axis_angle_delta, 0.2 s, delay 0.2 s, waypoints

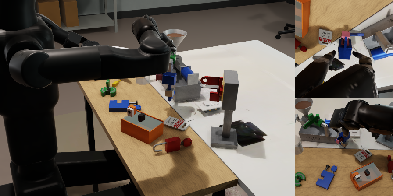R 498 33 178, 22 -22 -95, 65 76 -3, 38, tips 16 84 171, 14 136 189, 6 91 124, -9 97 116, -31 110 118. L 507 331 78, 40 -81 -42, 90 44 0, 90, tips -15 72 164, -15 176 167, -3 111 116, 11 112 111, 34 113 109. Camera -107 -1126 768, 37 79 -48, 91 -42 0

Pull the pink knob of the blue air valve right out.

right position: -0.7 0.8 0.2; rotation: 0.75 -0.04 -0.66 2.3; gripper: 3.6
left position: 0.0 -0.1 0.1; rotation: -0.55 -0.52 -0.65 0.4; gripper: 9.4; index: 0.0 -0.1 0.0
